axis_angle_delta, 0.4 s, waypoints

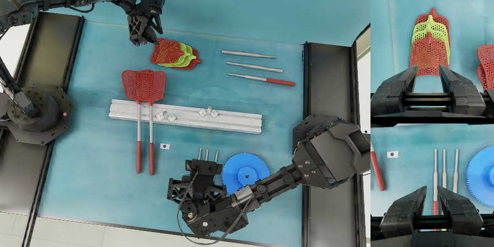R -155 -60 88, 57 3 -82, -1 -100 -4, 19. L 292 109 93, -7 -56 -83, -100 8 2, 35. Camera -239 -27 897, 29 2 -96, 11 -99 1

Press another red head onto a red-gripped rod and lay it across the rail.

right position: 0.0 -0.2 -3.4; rotation: -0.82 0.41 -0.39 1.3; gripper: 1.8
left position: 0.0 0.0 0.0; rotation: -0.51 -0.70 -0.51 0.1; gripper: 3.5
